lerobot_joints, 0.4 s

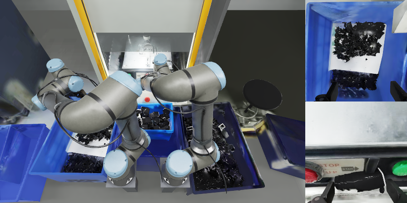R joints -68 -116 -109 -30 85 20, 645 -69 445, 30 0 -95, 1 -100 0, 87. L joints -38 -95 -113 -62 92 52, 396 448 541, 0 0 -100, 0 -100 0, 87. Camera -197 -25 1441, 55 0 -84, 0 -100 0
{"right_j1.pos": -68.4, "right_j2.pos": -115.5, "right_j3.pos": -109.1, "right_j4.pos": -29.8, "right_j5.pos": 84.9, "right_j6.pos": 19.6, "right_grip.pos": 99, "left_j1.pos": -37.9, "left_j2.pos": -94.6, "left_j3.pos": -113.5, "left_j4.pos": -62.1, "left_j5.pos": 91.8, "left_j6.pos": 51.9, "left_grip.pos": 100}

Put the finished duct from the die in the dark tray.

{"right_j1.pos": -68.4, "right_j2.pos": -115.9, "right_j3.pos": -108.8, "right_j4.pos": -29.7, "right_j5.pos": 84.9, "right_j6.pos": 19.7, "right_grip.pos": 42, "left_j1.pos": -37.9, "left_j2.pos": -94.6, "left_j3.pos": -113.5, "left_j4.pos": -62.1, "left_j5.pos": 91.8, "left_j6.pos": 51.9, "left_grip.pos": 100}
